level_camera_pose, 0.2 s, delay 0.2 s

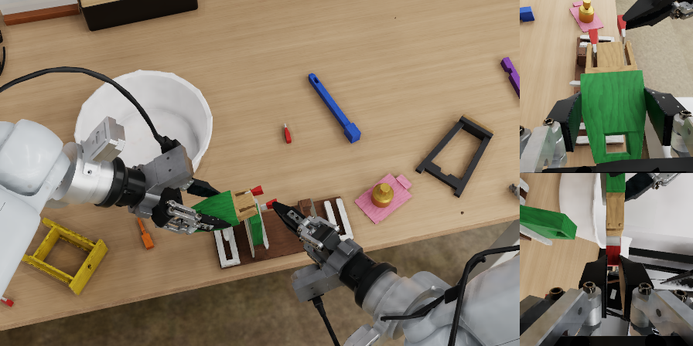R 27 848 370, -67 24 70, -21 -97 13, 11. L -57 860 374, 76 64 6, 23 -18 -96, 52. Camera 1010, 0 89 45, 100 0 0
R507712343433524570479403513011 L486715343576564506523482404052

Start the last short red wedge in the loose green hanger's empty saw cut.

R505712343433524570479403513000 L486715343576564506522482404011
